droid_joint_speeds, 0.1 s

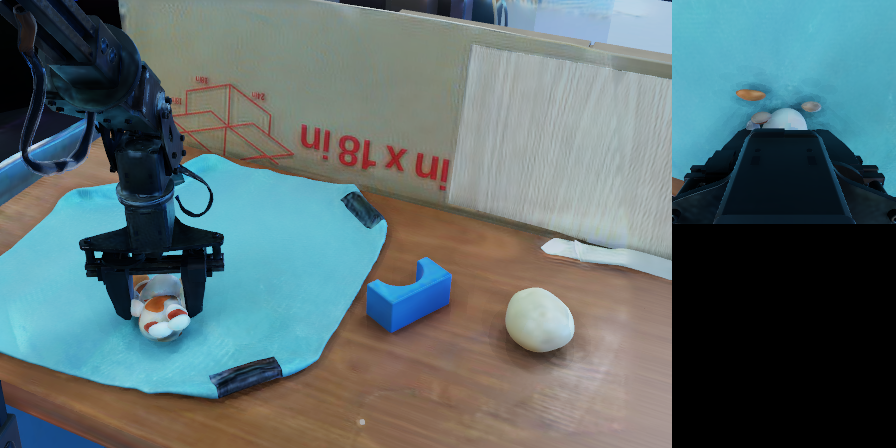R joints 24 10 34 2 46 -9, 246 114 21, 0 1 -100, 53 -85 -1, 43. Camera -129 -227 426, 73 38 -57, 46 -89 0

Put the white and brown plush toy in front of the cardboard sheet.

[0.00, -0.02, 0.04, 0.01, -0.06, -0.01, 1.00]
